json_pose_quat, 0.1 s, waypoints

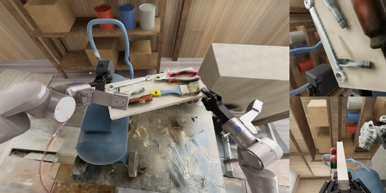R 448 -218 361, 88 47 0, -1 1 -100, 19. L 469 173 376, 69 -18 -71, -68 20 -71, 70. Camera 145 3 800, 54 3 -84, 2 -100 -2
{"right": {"position": [0.448, -0.218, 0.361], "rotation": [0.608, -0.605, 0.368, -0.359], "gripper": 0.019}, "left": {"position": [0.469, 0.173, 0.376], "rotation": [0.239, -0.557, 0.737, -0.300], "gripper": 0.070}}

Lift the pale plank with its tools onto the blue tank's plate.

{"right": {"position": [0.452, -0.184, 0.371], "rotation": [0.613, -0.602, 0.361, -0.363], "gripper": 0.000}, "left": {"position": [0.464, 0.197, 0.381], "rotation": [0.236, -0.546, 0.744, -0.304]}}
